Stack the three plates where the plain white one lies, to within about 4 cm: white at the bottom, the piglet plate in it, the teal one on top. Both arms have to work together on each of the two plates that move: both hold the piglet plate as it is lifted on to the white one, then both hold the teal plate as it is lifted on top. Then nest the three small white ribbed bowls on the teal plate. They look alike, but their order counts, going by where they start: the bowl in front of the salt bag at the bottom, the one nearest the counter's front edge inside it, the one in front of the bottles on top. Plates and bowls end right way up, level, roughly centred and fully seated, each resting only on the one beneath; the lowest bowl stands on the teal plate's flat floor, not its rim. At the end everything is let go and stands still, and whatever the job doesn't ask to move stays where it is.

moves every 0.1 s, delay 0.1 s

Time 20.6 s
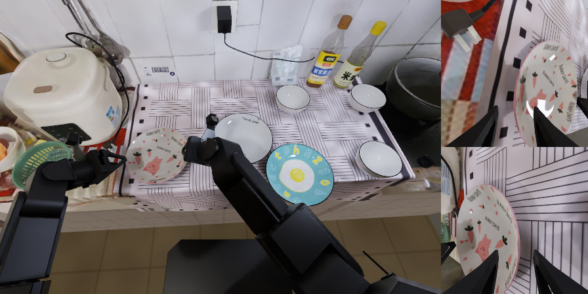C560 R474635321441571538579561507040e553608247 L425633313542572556576439521040e408596207

R495506502e507496514 L507512503
R497505502501498498490 L507511503499500499490
R500510502499500499490 L506511504499500499490
R499512500499500499495 L507512504499500499494
R498508501e504497510 L507512503
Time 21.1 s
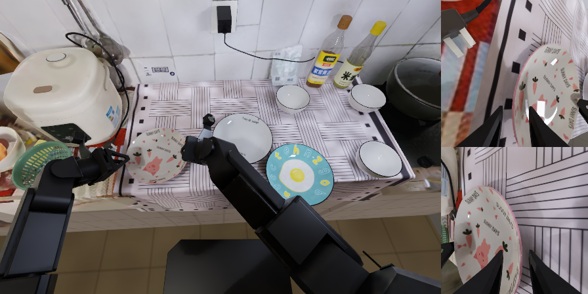C560 R472637322441571538578562506030e553607251 L427635315542571556576439521030e409597210

R498504501e505497510 L506510501
R501502501501498498500 L505507500
R504504500 L504506500
R504505499 L504506500
R503505499 L504506500
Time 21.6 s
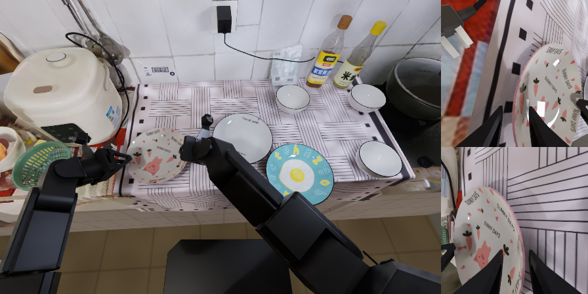C560 R470637323440571538578563506030e554606253 L427637316542571556576438521030e409597210

R503504499 L504506500
R502503499 L503504500
L502502500
hold
hold
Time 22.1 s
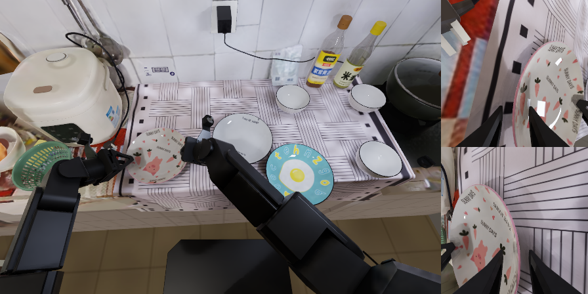C560 R471638323441571537578562506030e554606253 L428638316543571556576438521030e410598211

hold
hold
R501500500500500500487 L500501500500500500486
R500500500500500500487 L500501500500500500486
R500500500500500500477 L501501500500500500477
R500500500500500500485 L501500500500500500485
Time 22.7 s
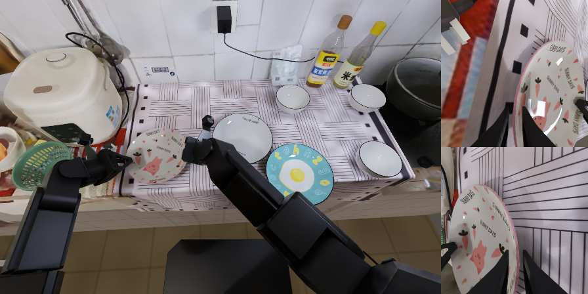C560 R471638323441571537578562507010e555606253 L429638316542571556576438521010e410598211

hold
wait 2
R501493500 L502494500
R503487501 L504487500
R510480504501499500496e516495511 L512480502500499500496
R517473508503498501496e523494514 L519473505502498501496
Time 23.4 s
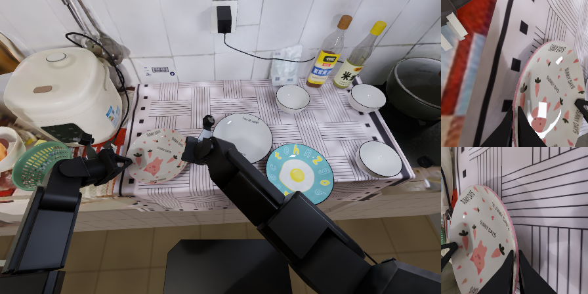C560 R472638322441573535579561504005e556606254 L430638315543573553575439524005e411598211

R526470513504496501496 L528470508505498501496
R528473513503497502496 L531471509505498501496
R531477514503497502496 L534475509504498500496
R532478514503497502496 L535476511504498500496
R533479514503497502496 L536477510504498500495
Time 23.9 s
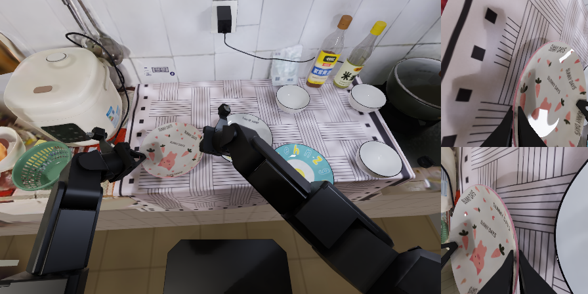C560 R485631326440573531579561510005e569603259 L443631316539574555574439529005e419603213

R533480514503497502496 L536478510505498500496
R532481514503497501496 L536480509505498500496
R533482514503497501496 L536481509504497500496
R533484514503497502496 L536482509504497500496
R533485514503497502496 L537483509504498499495
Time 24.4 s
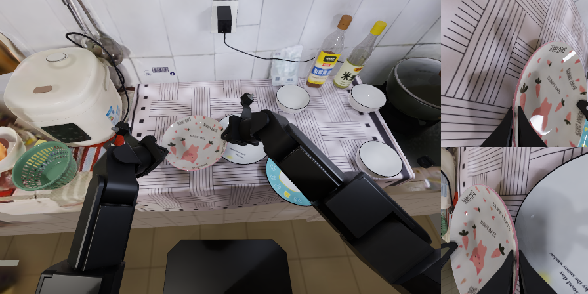C560 R502627331438573528578561515005e583599261 L461627319534574558573440533005e431607218

R533487513502497501496 L536485509503498499495
R532489514502497501496 L536487508503497499495
R532490514502497501496e517492500 L536488508503497500495
R533492512501497501496e516492499 L537490507502497499495
R533493513501497501496 L537492508502497499495
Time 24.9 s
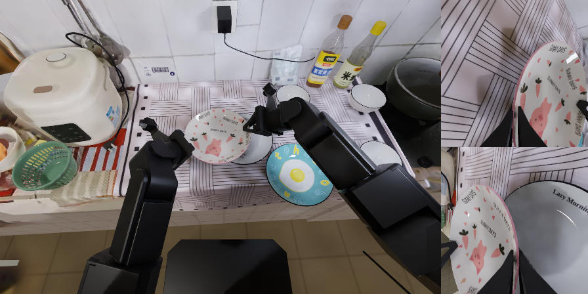C560 R518624336435572524576561521005e594594261 L478624321530573561571440537005e445610223

R534495513500497500496 L538494508502497499496
R521496509 L524495506e507500513
R517501507501500501496 L519499505e500499513
R515504506501498501496 L517501506502500501496
R517505506 L519504504
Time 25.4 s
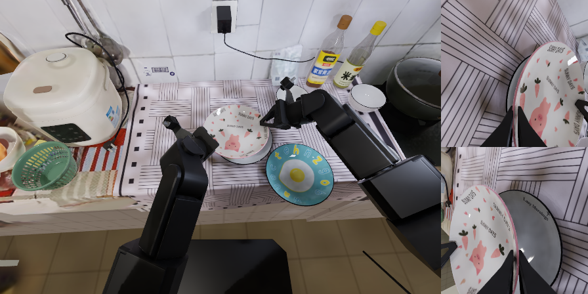C560 R530624340434572522575561525005e601590262 L491624323527572563568439540005e454611227

R513502504 L515502503e502499509
R505503503 L507503503e492499508
R501505503 L503504504
R500507502501499501496 L503506503
R500507501 L502506502
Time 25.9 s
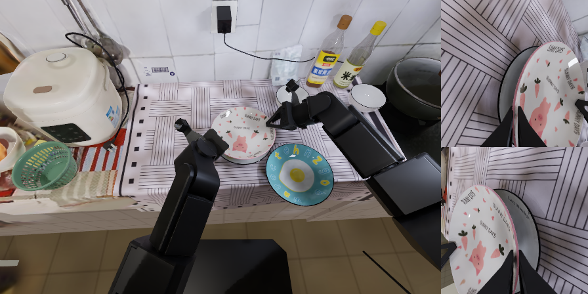C560 R536628342434572521575561526005e603588262 L497628324527572564568439541005e455611229

R500505501 L500506501500499500496e491499504
R500505501 L499506500e489499504
R499505501 L500505502
R498505501 L499505502
R498503500 L498502501
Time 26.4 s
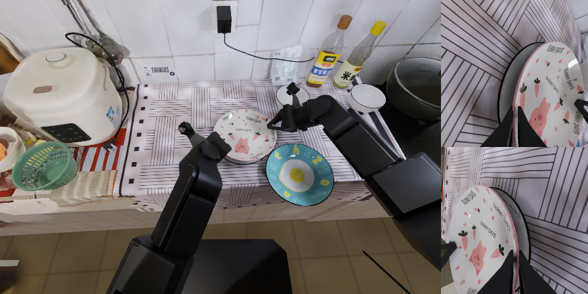C560 R537631342434572521575561526005e603588262 L498631324527572564567439541005e454611230

R497501500 L497500501
R496500500 L497499501
R497500500 L497499501
R496499500 L497499501
R496499500 L496499501
R496499500 L497499501e493499503
R496499500 L497499501
R497499500 L498498502
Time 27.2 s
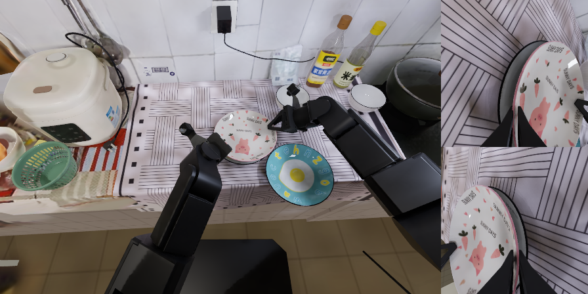C560 R538632342434572521575561526005e603588262 L499632325527572564567438541005e454611230

R498499499
R498499499
R498500499
R498499499
R498499499
R498499500
R498499500
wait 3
R497503503502499502496 L498504503502500501496
R495508506504499503496 L495508507504500502496
R497511503 L497511502
